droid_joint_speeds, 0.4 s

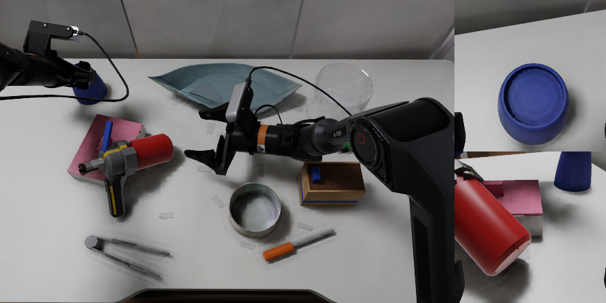R joints 20 136 -67 -63 -60 21, 385 35 78, 24 94 -26, 97 -25 0, 92. L joints 6 120 -77 -37 15 48, 524 318 104, 62 -10 -78, -16 -99 0, 88. Camera 0 -28 706, 48 0 -88, 1 -100 0

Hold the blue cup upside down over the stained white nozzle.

[0.00, 0.00, 0.00, 0.00, 0.00, 0.00, 0.08, -0.01, 0.27, -0.21, -0.15, -0.06, 0.15, 0.12]
